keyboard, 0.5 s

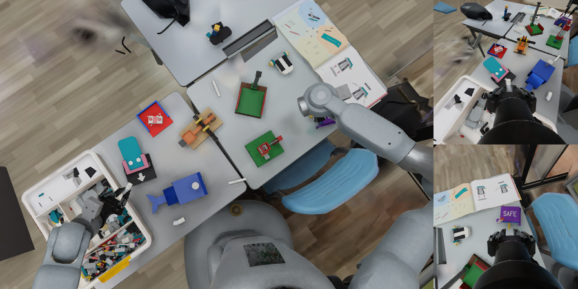R 365 1075 276, 27 96 11, 32 2 -95, 27. L -312 1048 -7, 24 87 44, 88 0 -47, 19. Camera 1165, 0 99 15, 100 0 0

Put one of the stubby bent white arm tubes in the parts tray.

R> f18 k1 e2 j1 L> a49 s37 e4 x18
